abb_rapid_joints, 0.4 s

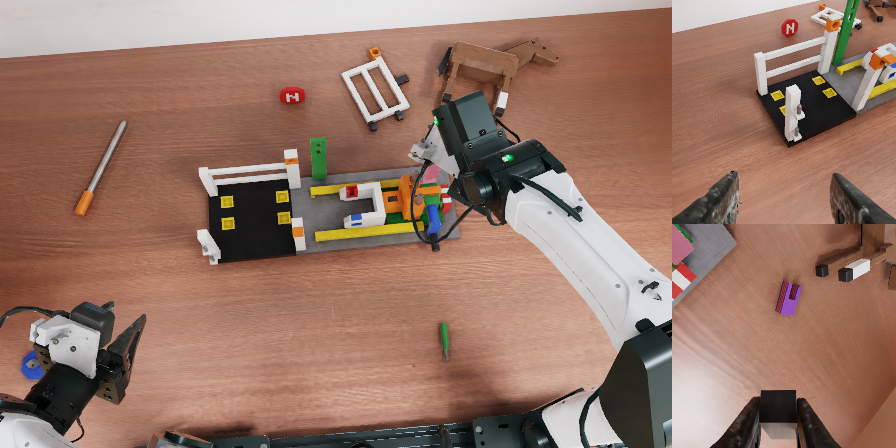R joints 18 95 73 -46 28 -40, 381 -201 168, 46 -34 -82, 66 -48 57, 16. L joints 67 60 44 -80 63 98, 188 307 218, 80 -39 -45, -44 -90 0, 40. Camera 49 61 910, 33 -4 -94, -8 -100 1
T_ROB_R: MoveAbsJ [18.3,95.0,72.6,-45.9,27.9,-40.0], vmax, fine, tool0;
T_ROB_R: g_MoveTo 15.8;
T_ROB_L: MoveAbsJ [67.2,60.3,43.9,-80.3,63.5,97.8], vmax, fine, tool0;
T_ROB_L: g_MoveTo 40.2;

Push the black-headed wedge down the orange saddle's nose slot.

T_ROB_R: MoveAbsJ [25.7,91.8,76.1,-45.1,27.2,-17.9], vmax, fine, tool0;
T_ROB_R: g_MoveTo 0.0;
T_ROB_L: g_MoveTo 40.0;
